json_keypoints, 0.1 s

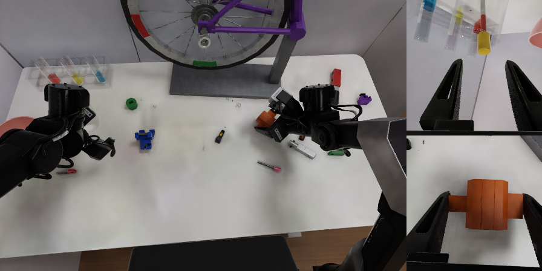R 426 -211 41, 52 50 -70, 70 -72 1, 71. L 413 300 155, 68 36 -64, -61 76 -22, 47. Camera 87 -3 696, 42 -3 -91, -7 -100 0
{"right": {"points": [363.4, -270.6, 124.7, 393.9, -178.7, 40.6, 457.1, -243.6, 41.5]}, "left": {"points": [331.8, 256.2, 231.2, 392.8, 325.3, 147.5, 433.7, 274.6, 162.0]}}

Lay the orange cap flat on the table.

{"right": {"points": [364.1, -268.2, 114.4, 406.9, -190.7, 29.6, 442.1, -226.1, 29.6]}, "left": {"points": [332.0, 256.1, 231.2, 392.8, 325.4, 147.4, 433.9, 274.4, 161.9]}}
